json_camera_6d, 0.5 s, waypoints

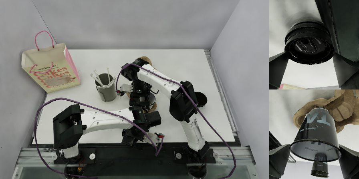R 71 58 845, 11 63 77, 7 -78 63, 94. L -21 226 789, 0 54 84, -35 79 -50, 89. Camera 854, 1 -52 -86
{"right": {"position": [0.071, 0.058, 0.845], "rotation": [-0.992, 0.015, 0.126, 0.068, -0.777, 0.626], "gripper": 0.094}, "left": {"position": [-0.021, 0.226, 0.789], "rotation": [0.935, 0.296, -0.195, -0.354, 0.787, -0.504], "gripper": 0.089}}

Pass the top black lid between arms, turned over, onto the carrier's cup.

{"right": {"position": [0.070, 0.055, 0.844], "rotation": [-0.991, 0.005, 0.134, 0.079, -0.789, 0.609], "gripper": 0.095}, "left": {"position": [-0.022, 0.226, 0.789], "rotation": [0.934, 0.300, -0.192, -0.356, 0.789, -0.500], "gripper": 0.086}}
